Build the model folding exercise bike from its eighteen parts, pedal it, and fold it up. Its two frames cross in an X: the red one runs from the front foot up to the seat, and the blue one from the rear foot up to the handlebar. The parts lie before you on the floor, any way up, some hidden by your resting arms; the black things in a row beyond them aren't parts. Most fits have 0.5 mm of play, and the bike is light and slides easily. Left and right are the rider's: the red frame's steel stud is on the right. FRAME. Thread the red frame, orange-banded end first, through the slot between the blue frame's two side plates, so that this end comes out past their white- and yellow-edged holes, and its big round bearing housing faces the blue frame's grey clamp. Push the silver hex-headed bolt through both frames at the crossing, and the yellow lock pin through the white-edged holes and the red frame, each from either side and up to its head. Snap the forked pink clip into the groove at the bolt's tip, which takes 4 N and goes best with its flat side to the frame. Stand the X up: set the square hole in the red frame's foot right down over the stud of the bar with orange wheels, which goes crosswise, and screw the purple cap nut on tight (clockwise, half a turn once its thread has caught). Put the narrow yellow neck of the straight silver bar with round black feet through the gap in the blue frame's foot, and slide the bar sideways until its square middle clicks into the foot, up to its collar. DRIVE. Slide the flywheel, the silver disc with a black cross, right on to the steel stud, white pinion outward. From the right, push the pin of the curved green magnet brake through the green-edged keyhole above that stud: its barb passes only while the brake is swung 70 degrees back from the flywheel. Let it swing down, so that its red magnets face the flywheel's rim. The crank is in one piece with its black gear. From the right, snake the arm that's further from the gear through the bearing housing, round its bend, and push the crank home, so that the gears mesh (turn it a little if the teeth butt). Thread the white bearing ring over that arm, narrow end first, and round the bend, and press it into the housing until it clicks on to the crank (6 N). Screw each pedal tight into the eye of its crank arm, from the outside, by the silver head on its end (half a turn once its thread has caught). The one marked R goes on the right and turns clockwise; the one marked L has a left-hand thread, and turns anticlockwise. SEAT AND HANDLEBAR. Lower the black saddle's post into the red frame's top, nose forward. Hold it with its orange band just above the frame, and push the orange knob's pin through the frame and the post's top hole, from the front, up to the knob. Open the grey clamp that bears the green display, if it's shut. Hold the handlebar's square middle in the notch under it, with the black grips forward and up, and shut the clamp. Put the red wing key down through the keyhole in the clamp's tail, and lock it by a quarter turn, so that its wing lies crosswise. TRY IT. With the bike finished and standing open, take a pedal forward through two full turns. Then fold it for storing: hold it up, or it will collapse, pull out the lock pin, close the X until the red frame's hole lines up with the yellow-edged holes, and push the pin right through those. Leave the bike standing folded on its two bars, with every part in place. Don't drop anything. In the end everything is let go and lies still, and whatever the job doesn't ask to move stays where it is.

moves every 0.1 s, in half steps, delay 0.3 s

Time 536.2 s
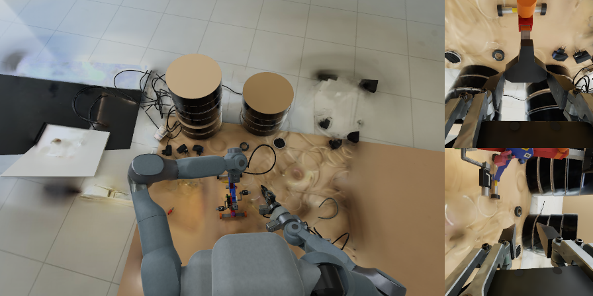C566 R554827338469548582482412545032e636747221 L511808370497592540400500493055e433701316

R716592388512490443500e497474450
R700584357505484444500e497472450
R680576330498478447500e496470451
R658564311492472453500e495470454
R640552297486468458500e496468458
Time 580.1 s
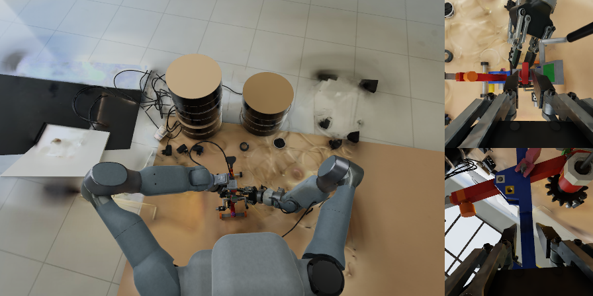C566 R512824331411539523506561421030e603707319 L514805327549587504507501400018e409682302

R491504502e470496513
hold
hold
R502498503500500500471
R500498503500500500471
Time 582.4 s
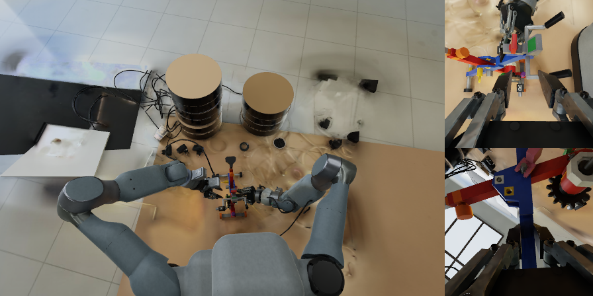C566 R510825331411540523506561421018e598707321 L499800321561578490507482402036e396682289

L473576490487498492500
L478556494490498497500
L479556496493498498500
L485562496494498495500
L478576491491496494500e508564507
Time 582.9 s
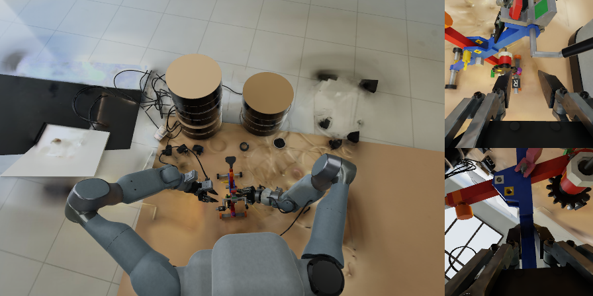C566 R510825331411540523506561421018e598707321 L494814320567573485508473404036e395694290

L484554495492498496500e504550502
L485556496493498498500
L488564501495498496500
L484572495492498496500
L485554496
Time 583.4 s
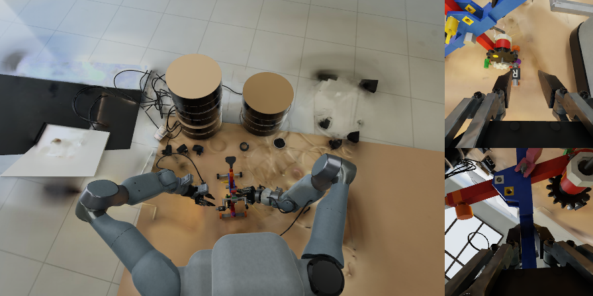C566 R510825331411540523506561421018e598707321 L490828318570569482508467406036e397705292

L499542498
L514534495
L517530492499500498500e511534502
L514524495e508530497
L510520497
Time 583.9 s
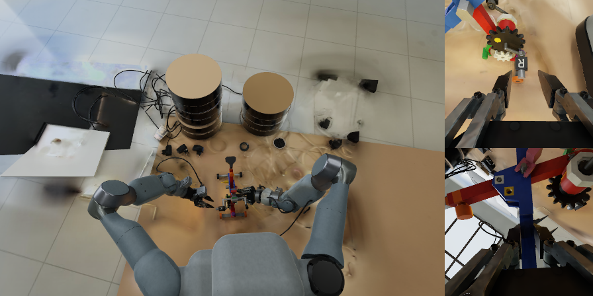C566 R510825331411540523506561421018e598707321 L489841317572566480508463407036e402715295

L508516497
L505516496
L506516498499500498500
L508514497
L506514498
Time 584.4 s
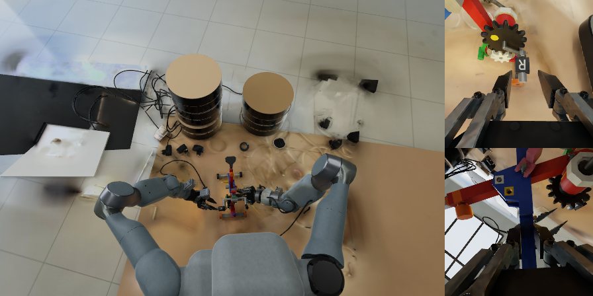C566 R510825331411540523506561421018e598707321 L492846316573566480507463407036e404720295

L504508499
hold
hold
hold
hold
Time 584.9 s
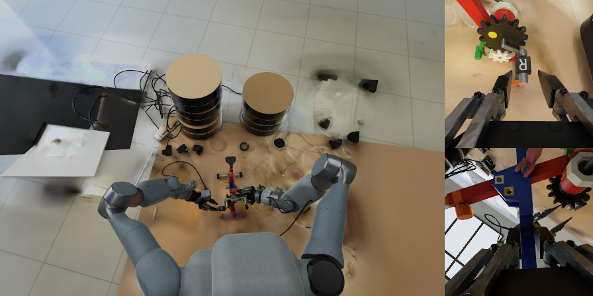C566 R510825331411540523506561421018e598707321 L494849315573565479507462408036e406723296

hold
L509508498496498501500
L516516495493498500500
L517518492493500500500
L511516494
Re482498506 L508512497496500501500
Re480496507 L505508496
L506508498
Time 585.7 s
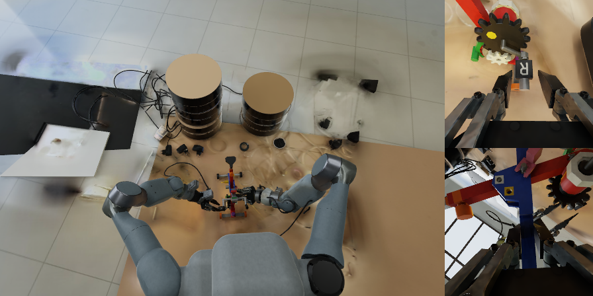C566 R510825331411540524506561421018e598707321 L497852315573564477508459409036e409725297

L508510497
L508508497
L503506498
hold
R500502500e488500504
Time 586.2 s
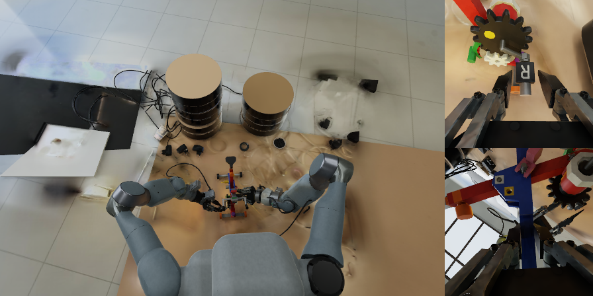C566 R510825331411540524506561421018e596707322 L499854314573564476508458410036e411728298

Re488500504 L499502498500498500462
L499500498500500500462
L499500498500500500475
L499500498500500500475
L499498498500500500475
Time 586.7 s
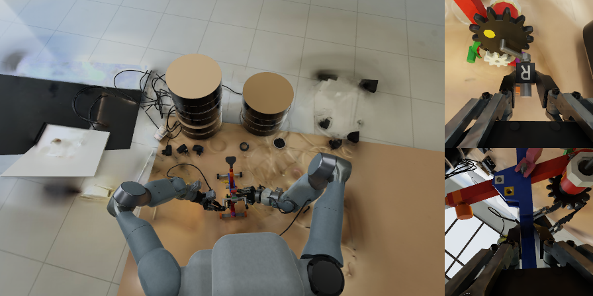C566 R510825331411539524506561421018e594706322 L499855314573564477508458410025e411728298

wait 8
L500502500
L503502500
L502510503
L500518507
L499528518
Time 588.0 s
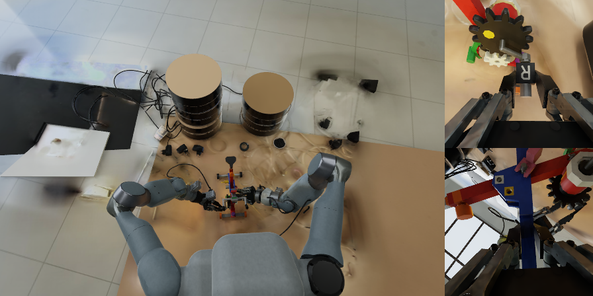C566 R510825331411539524506561421018e594706322 L499854314573564477508458410025e411728298

L499534528
L497530540
L498522547
L497508552
L496502561
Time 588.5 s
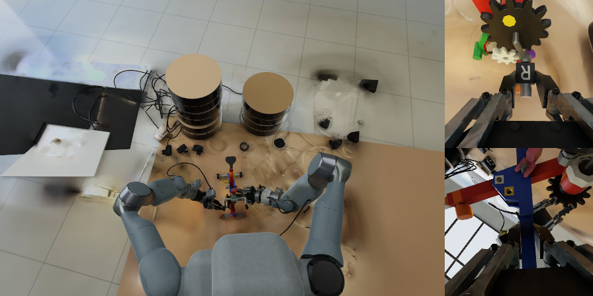C566 R510825331411539524506561421018e594706322 L499859317573564476508457410025e415733299

R498502494 L495490564
R496502485 L492478566504494502490
R496502481 L496462561504496499490
R498504484 L502448553504496499490e482476503
R498506481 L505436546506496498490e470466500
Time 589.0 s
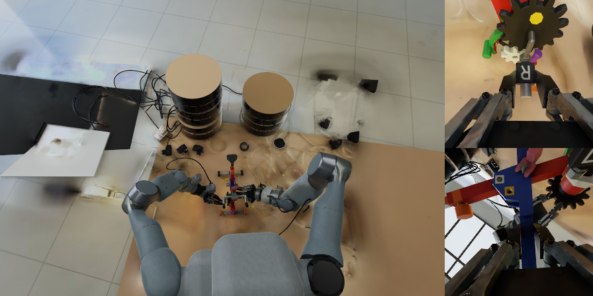C566 R511825334412539526505562422018e594706322 L498860324573563473506455411025e420735300

R499510476 L517426540507496492490
R500512473496496498490 L525424526506496491490
R500514470495496496490 L534420515506498491490
R499516468493494498490 L540424497506500488490
R500518467495494496490 L551426484504502485490
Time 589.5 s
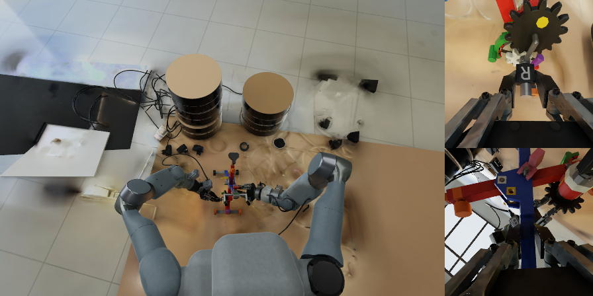C566 R510823336411538527503563423019e594706322 L493855327569567474510455411026e415730300

R500520470495494496490 L559436468501502484490
R502520473496494495490 L563444460501504484490
R506516481 L522494453501502494488
R508514487 L507518452e486516481
R508514487 L500500500
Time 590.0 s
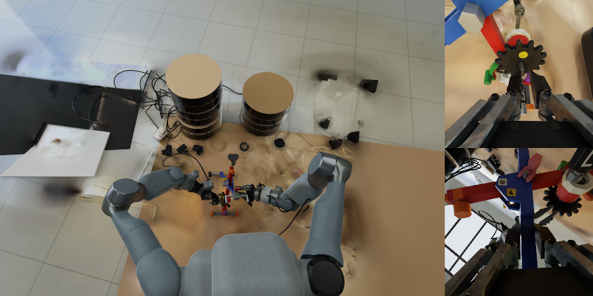C566 R509823334411537525504562422020e594706322 L497843324572565477509458410006e408722298

R508514487 L500500500
R508514487 L499502508
R508514487 L500506493
R508514487
R508514487
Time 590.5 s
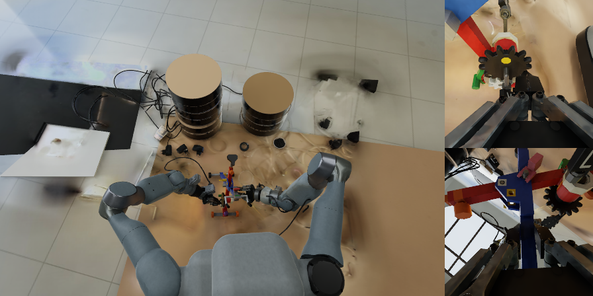C566 R509823333411537525504562422019e594706322 L499844319573564477508458410000e405723296

R508514487
R508514487
R508514487
R508514487
R508514487
R508514487
R508514487 L485488504
R508514487 L472474509
R508514487 L460464517501500502540
R508514487 L459458518501502502540
R508514487 L464464515501502502531
R508514487 L471472512502500499512
